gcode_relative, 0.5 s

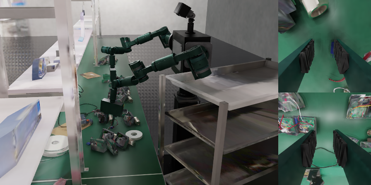R 465 -300 183, 0 -4 -100, -4 100 -4, 26. L 497 32 37, 13 -10 -99, -92 37 -16, 32. Camera 473 1775 891, -10 -93 -34, -99 10 0

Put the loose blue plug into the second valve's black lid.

T1 G91 G1 X0.0 Y0.0 Z0.0 A0.0 B0.0 C0.0 S25.3
T2 G91 G1 X-12.9 Y15.0 Z-17.0 A3.0 B2.0 C-0.2 S27.1
